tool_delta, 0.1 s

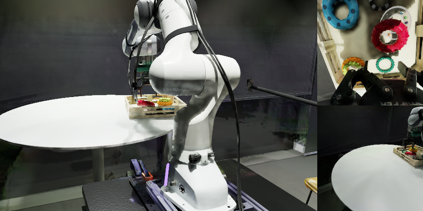R -54 297 1458, 3 100 0, -100 3 -4, 77. Camera 359, 0 23 97, 100 0 0

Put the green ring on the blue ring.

R471515512497500502499
